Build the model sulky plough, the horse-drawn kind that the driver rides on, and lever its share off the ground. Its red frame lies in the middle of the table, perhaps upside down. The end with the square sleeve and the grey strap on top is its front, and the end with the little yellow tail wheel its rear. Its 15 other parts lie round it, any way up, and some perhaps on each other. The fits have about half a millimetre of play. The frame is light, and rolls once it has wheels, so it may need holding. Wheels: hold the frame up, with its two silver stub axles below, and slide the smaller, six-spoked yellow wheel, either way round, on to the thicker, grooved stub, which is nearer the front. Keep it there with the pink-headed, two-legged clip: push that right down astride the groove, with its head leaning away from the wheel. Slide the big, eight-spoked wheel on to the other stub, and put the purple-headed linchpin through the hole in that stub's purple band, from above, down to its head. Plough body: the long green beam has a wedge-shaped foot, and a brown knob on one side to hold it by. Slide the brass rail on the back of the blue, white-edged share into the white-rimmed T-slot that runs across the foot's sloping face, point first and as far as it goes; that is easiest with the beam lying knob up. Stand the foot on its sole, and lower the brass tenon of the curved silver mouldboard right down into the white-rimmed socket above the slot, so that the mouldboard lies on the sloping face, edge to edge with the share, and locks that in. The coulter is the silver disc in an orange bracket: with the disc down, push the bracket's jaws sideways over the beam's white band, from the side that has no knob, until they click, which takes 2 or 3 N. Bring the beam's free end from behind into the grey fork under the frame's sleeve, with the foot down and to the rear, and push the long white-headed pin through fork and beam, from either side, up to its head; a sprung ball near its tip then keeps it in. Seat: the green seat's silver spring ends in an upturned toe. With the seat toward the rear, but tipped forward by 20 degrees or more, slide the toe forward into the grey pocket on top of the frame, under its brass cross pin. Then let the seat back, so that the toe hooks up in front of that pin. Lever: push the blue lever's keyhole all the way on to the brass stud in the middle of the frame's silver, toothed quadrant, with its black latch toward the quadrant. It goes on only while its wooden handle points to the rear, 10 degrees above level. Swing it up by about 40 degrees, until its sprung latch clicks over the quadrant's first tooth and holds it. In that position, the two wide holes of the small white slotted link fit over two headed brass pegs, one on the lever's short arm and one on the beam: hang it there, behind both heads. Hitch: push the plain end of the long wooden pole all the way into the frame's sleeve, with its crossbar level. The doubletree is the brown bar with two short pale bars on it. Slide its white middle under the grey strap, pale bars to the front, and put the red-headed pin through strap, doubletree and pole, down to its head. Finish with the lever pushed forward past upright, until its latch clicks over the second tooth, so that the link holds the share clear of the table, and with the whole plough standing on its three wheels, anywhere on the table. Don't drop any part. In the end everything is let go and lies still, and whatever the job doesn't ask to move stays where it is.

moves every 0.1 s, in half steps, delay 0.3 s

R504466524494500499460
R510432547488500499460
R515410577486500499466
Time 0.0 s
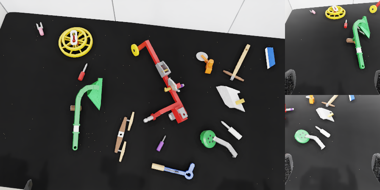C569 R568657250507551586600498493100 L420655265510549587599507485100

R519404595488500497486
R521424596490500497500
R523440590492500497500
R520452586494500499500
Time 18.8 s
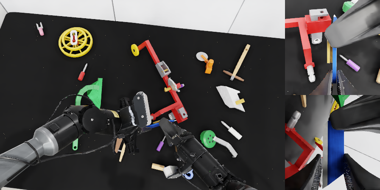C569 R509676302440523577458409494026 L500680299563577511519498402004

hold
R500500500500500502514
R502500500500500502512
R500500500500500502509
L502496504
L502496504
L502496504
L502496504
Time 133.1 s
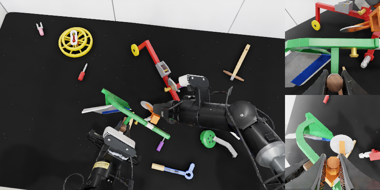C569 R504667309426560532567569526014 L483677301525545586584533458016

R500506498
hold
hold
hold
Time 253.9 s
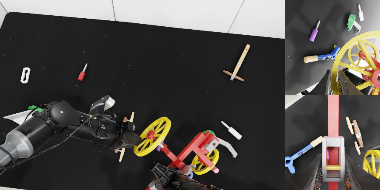C569 R505664264466590528431456557023 L493672287577564491564424511008

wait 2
L504502498
L507506493
L511508489
L513510487
L513510489
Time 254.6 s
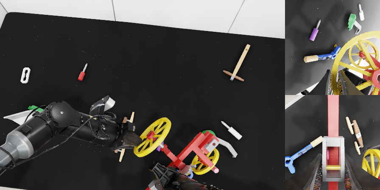C569 R505664264466590528431456557023 L494673287576564491564424511008

L515510489
L509506493
L509506491
L511506491
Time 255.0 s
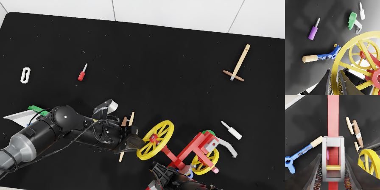C569 R505664264466590528431456557023 L495674286576564491564424511008

L509506493
L509506493
L511508491
L509506493
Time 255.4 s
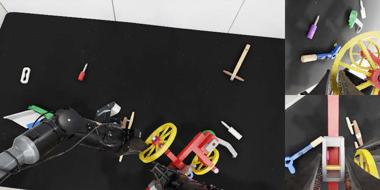C569 R505664264466590528431456557023 L497675284576564491565424511008

L506504495
L504502498
hold
hold
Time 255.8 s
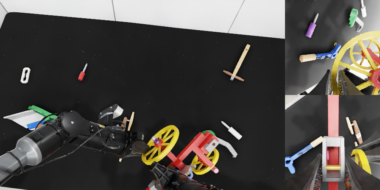C569 R505664264466590528431456557023 L498676283576564491565424511008

L502500500498502500514
L502500500498502500511
L500500500498502500507
hold
L500496500
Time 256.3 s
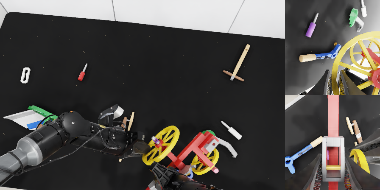C569 R505664264466590528431456557023 L498676283576564491565424511010

L500496500
hold
hold
L492494501
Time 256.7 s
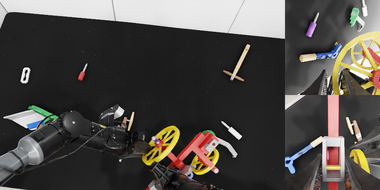C569 R505664264466590528431456557023 L499676283576564490565425511018

L484488501
L468476503
L458462506
L468468503
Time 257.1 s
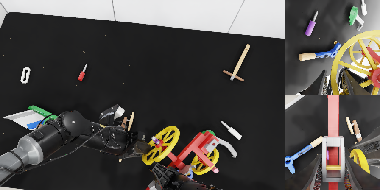C569 R505664264466590528431456557023 L499676282576564490565424511018

L484482500
L494492499
L498494498
L498494498
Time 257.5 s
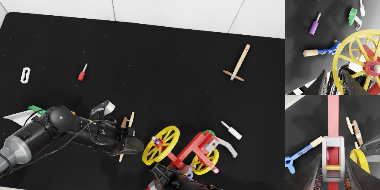C569 R505664264466590528431456557023 L493672284576564490565425512018

L498494498
L498496500
hold
hold
hold
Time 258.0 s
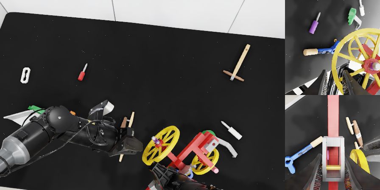C569 R505664264466590528431456557023 L493671284576564490565425511018

R528498515502512500490 L500500498500500500518
R553498531502524502490 L500500498500500500518
R568496540502530502490 L500500500500500500509
R578498543502534500490
R580500543502536500490
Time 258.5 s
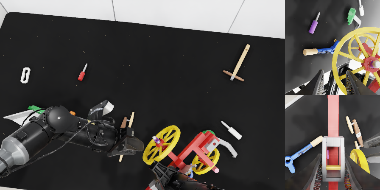C569 R506663265466590529432456559023 L493671284576564490565424511030

R580500539502534500490
R582502539502534498490 L501510494501504506500
R584502540502534498490 L503518490501510512500
R580502537502532498490 L507520487501512516500
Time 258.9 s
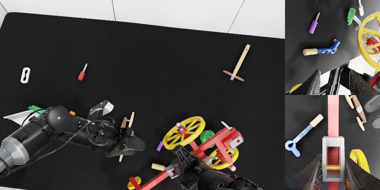C569 R516662272469588535444453569023 L493671284576564490564424511035

R582500537502532498490 L509528485504516520500
R582500537502534500490 L508534483504518526500
R577500533502530500490 L507536485506520526500
R575500533502530502490 L507536489507518528500
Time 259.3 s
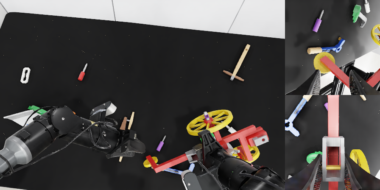C569 R530662281477588542462452579023 L493673282572568487569428507035

R574498535502532502490 L507536491509520527500
R570496536502530502490 L505534493509518527500
R570496538502532502490 L506534495513516527500
R572494543504532502490 L506534499515516527500
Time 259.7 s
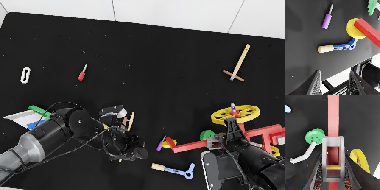C569 R543661287486587547477451584023 L494678280560578483579439496035

R568494544504530504490 L508532501514516525500
R570494544504532504490 L511528507518514524500
R573494545504532504490 L513528511521514526500
R570494544502532502490 L513524511520512524500
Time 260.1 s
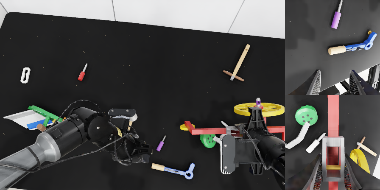C569 R555661293494587550494450586023 L495683279546587483586452484035

R547496530502522502490 L518524516525514526500
R526498518502512502490 L522524522531516527500
R511498509 L530520525536514525500
R505498506 L533514527536512521500
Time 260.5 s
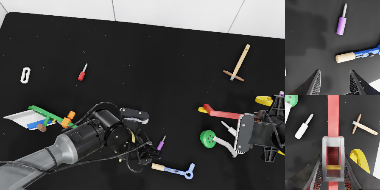C569 R566660300502586551510449585023 L496687280532594490590467472035

R502498504 L528510521530510515500
R502500504 L526504518523508510500
R502500504 L523502514519506508500
R502500504 L521502512516504504500
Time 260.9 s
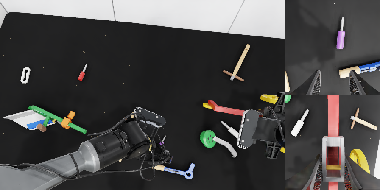C569 R568660301503586551513449585023 L501689284519598506590485460035

L521502510514504505500
L521502508514504505500
L521500508514504505500
L519502506512504503500
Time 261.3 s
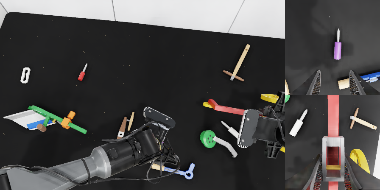C569 R568660301503586552513448585023 L504689286515598515589494455035

L513502505508502501500
L508502501
L506502501
L506504499
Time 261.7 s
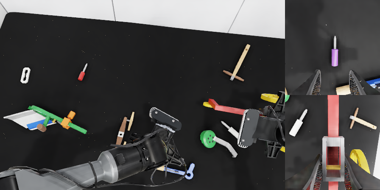C569 R568660302503586552513448585023 L506689287513597522588499453035

L506504499
L506502499
hold
hold
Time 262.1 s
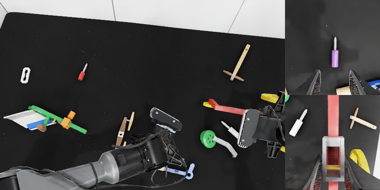C569 R568660302503586552513448585023 L506689287513597523588499453035

hold
hold
L502520504
L503534506
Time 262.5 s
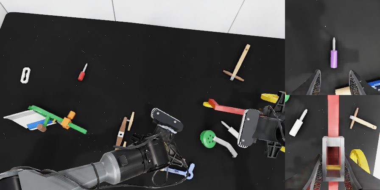C569 R568660302503586552513448585023 L507689287513597523588500453035

L505542508
L503532508
L501528508
L501526508
L501526508
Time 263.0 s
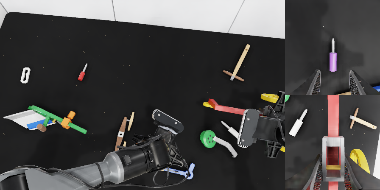C569 R568660302503586552513448585023 L508694288512597523588500453035

L501526508
L499524508
L499522508
L499522508
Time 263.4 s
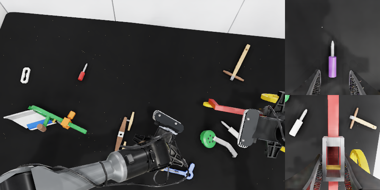C569 R568660302503586552513448585023 L508697288512597523588500453035

L499518506
L498514504
L498510504
L496506504
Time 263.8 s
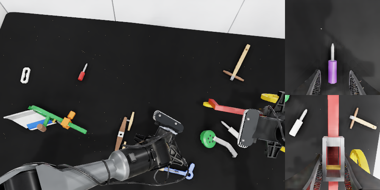C569 R568660302503586552513448585023 L509699289512597523588500453035

L496506502
L496506502
L498504502
hold
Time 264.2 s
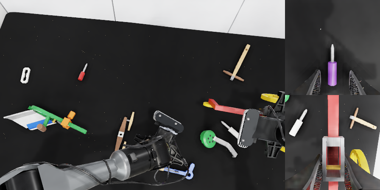C569 R568660302503586552513448585023 L509701289512597523588500453035

hold
L500500500500502500465
L500500500500502500465
L500500500500502500480
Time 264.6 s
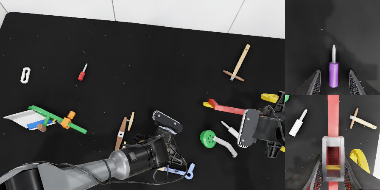C569 R568660302503586552513448585023 L508701290512597523588500453035

L500500500500502500492
L500500500500500500491
L500500500500502500491
hold
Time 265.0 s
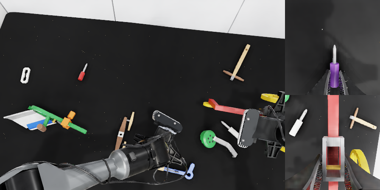C569 R568660302503586552513448585023 L508701290512597523588500453010

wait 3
L498480500
L498462498
L495452494494490497491
L497448490489482493491
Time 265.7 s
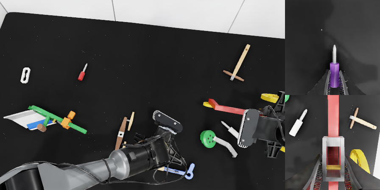C569 R568660302503586552513448585023 L508701290513596523588500452010

L497454486483472488491
L496460482478466484491
L498462480474462482491
L498462478472462483491
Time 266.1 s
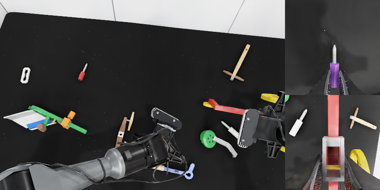C569 R568660302503586552513448585023 L508696289514597521590497456010

L498462476472462483491
L500462476472462483491
L500460474470462483491
L500462474470462483491
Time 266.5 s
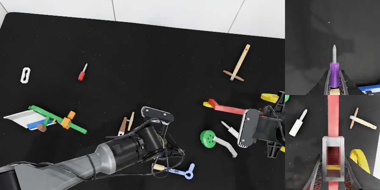C569 R568660302503586552513448585023 L507691287520597513595484475010

L499460472468462483491
L501460472468464483491
L501456472466464483491
L501454472466466483491
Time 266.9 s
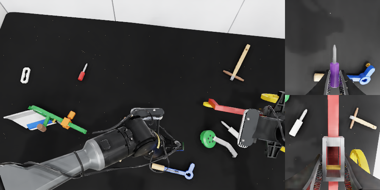C569 R568660302503586552513448585023 L508685284528596504596472498010

R485500489500492500490 L501452472466466483491
R470502479500484500490 L503450472466468483491
R448506461500474500490 L504452474466470483491
R433508446498464500490 L504452476468472483492
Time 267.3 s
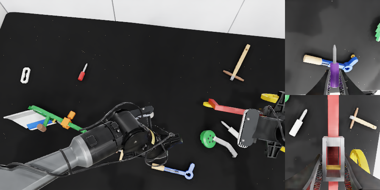C569 R568660302503586552513448585023 L508678281538592496590463523010

R439508449498468500490 L504460478473478488492
R439510445498466498490 L504460478473480488491
R434512438498464498490 L504456478473480486492
R442512443496468498490 L504458480475482486492
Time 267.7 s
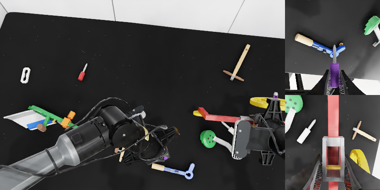C569 R561660297496585552503448585023 L509671279549587490581460543010

R440512441496468498490 L502456480475482486492
R436514440496466498490 L502452480473480486491
R442514443496468498490 L502456480473484488491
R444514441496468498490 L502452480473484486491
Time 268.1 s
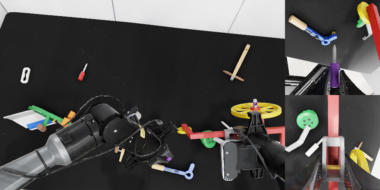C569 R552661291488585552489447584023 L511666277556582487573459555010

R440514439496466498490 L502448478470482485491
R449514445496468498490 L502452480473484486491
R446514443496468498490 L504456480475486486491
R444514437498466498490 L504458482475488488491
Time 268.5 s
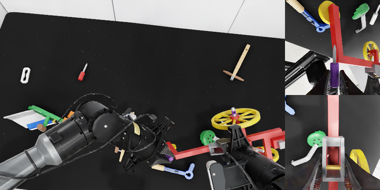C569 R540662282478585548472447580023 L511659276564575484562462569010

R450514442498470498490 L504464482479490490491
R451514444498470496490 L508480483483496494491
R449512445498468496490 L510492483490500497491
R453512448500470496490 L511500485494500499491
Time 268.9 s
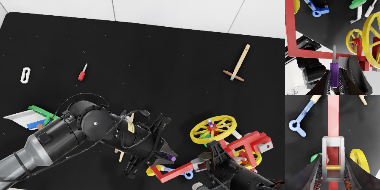C569 R531663275469585543459448574023 L512653275570569482553466577010

R460514456500474496490 L509504487494502499491
R466514463500478496490 L509506487494502499491
R471514471500482496490 L509504491
R476514476498484496490 L509502493
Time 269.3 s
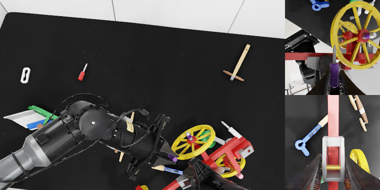C569 R522663267462585536446448566023 L512651274572566481550468581010

R480514480500488496490 L509502493
R484512483500488498490 L509502493
R484508483500490498490 L509500491
R491508489500492498490 L507500491
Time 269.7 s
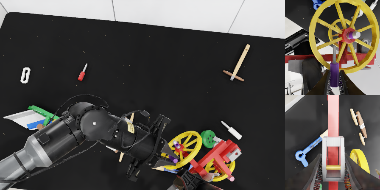C569 R516664261459586532438448559023 L513652274572566480550470581010

R491510487498492498490 L505502493
R491508487500492498490 L505504493
R489508485500492498490 L504504496
R491508487500494498490 L504504498
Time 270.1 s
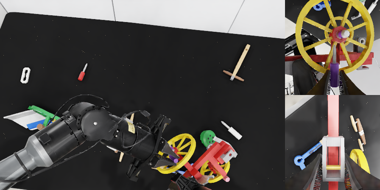C569 R514664259458585530436448557023 L513652274572566480550470581010

R495508490 L504502498
R500508496 L504500498
R502508498
R502508498
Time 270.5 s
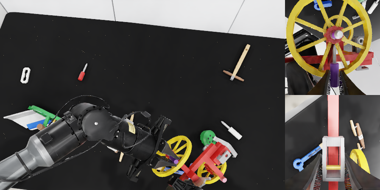C569 R512664258456585529434448555023 L513653273572566479551470581010

R502508498
R502508498
R502506498
R502504498
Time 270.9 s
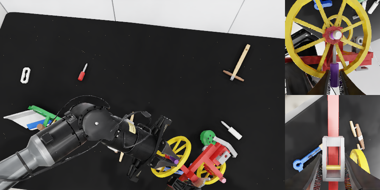C569 R512665258456585528434448555023 L513653273572566479550470581010

hold
hold
hold
hold
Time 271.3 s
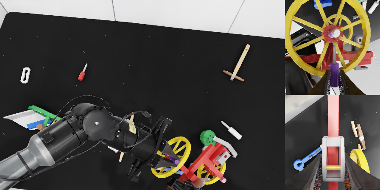C569 R512665257457586528433449554023 L514654273572566479550471581010

L500500502
L498502502500498502491
L498504504
L496504504
L497506506
L497508506
L497508506
L497508506
L497506506
L495506507
L496504504
L498504502
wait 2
L498502502
L496502502
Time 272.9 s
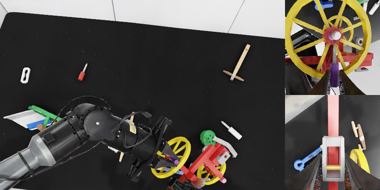C569 R512665257457586528433449554023 L513654273572566479550471581010

L496502504500500502491
L498502502
hold
hold
hold
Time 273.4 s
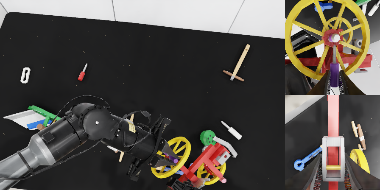C569 R512665257457586528433449554023 L513655274572566479550471582010

hold
L498500500
L498502502
L498502502
L498504502
L498504500
L498504500
L498506500
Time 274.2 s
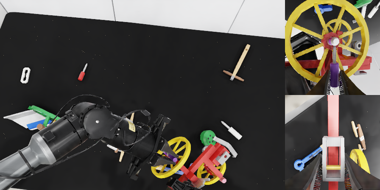C569 R512665257457586528433449554023 L513655275572567479550471582010

L496508500
L496506500
L498506500
hold
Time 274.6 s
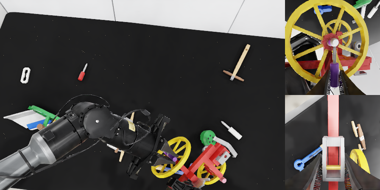C569 R512665257457586528433449554023 L513656275572567480550471581010

hold
hold
hold
hold
hold
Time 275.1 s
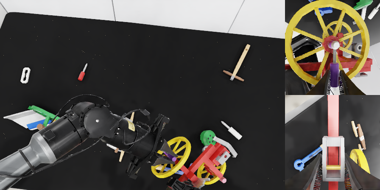C569 R512665257457586528433449554023 L512656275571567479551471581010

hold
L498506502
L496510504
L495514507
L495516509
